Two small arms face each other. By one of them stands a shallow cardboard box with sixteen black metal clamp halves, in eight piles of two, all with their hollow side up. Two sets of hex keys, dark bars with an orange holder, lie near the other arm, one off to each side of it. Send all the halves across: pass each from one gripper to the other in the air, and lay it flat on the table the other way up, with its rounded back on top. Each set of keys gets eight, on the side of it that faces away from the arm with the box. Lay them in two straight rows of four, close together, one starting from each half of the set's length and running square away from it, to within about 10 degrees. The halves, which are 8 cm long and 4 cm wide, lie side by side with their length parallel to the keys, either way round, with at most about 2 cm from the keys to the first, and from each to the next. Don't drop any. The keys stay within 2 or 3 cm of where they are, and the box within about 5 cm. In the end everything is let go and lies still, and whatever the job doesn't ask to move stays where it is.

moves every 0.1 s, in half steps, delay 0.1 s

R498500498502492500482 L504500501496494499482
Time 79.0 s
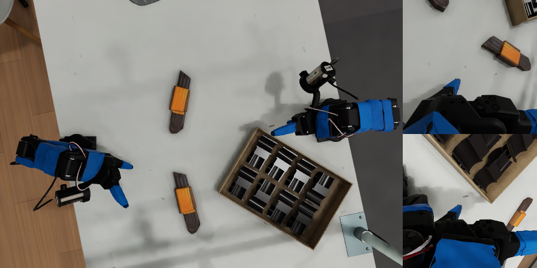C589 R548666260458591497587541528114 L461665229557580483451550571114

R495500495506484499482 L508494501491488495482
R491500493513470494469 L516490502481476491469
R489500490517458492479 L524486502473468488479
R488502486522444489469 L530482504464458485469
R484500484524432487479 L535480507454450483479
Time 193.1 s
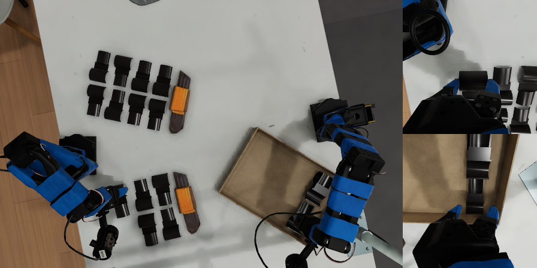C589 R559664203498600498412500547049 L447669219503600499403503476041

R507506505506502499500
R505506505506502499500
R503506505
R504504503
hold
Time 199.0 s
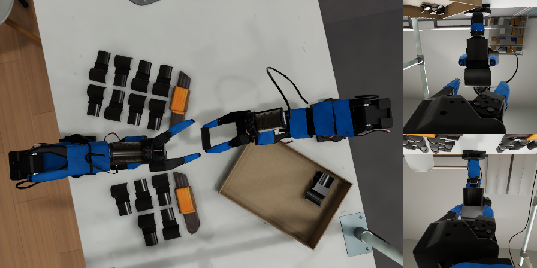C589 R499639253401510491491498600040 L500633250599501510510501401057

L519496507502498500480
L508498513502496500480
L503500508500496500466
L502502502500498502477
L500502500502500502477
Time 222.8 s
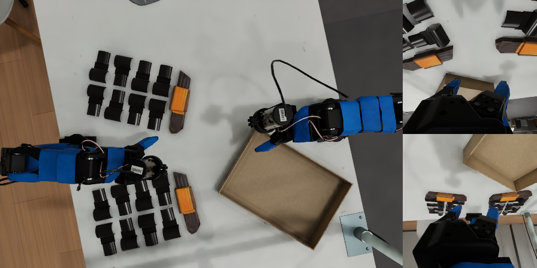C589 R526647256437578495492501600049 L476650242558582499492504400057

L498492526501486492500
L501498510501496494500
L501500504
hold
hold
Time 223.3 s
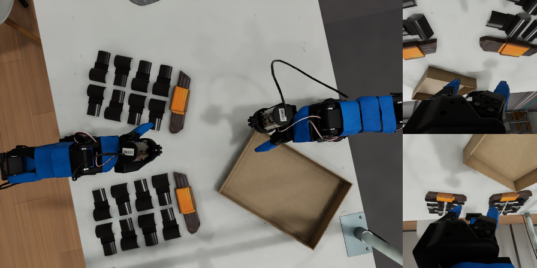C589 R526647256437578495492501600049 L476648249562578509508505400057

hold
hold
hold
hold
hold
hold
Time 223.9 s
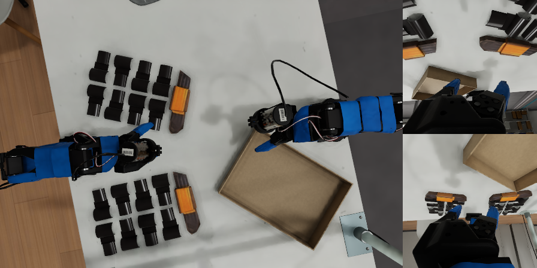C589 R526647256437578495492501600049 L476648249563577509507505400057

hold
hold
hold
hold
hold
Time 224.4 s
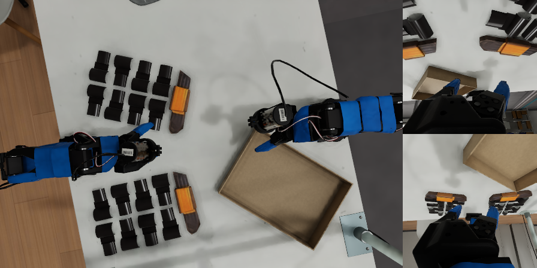C589 R526647256437578495492501600049 L476648249563577509507505400057

done
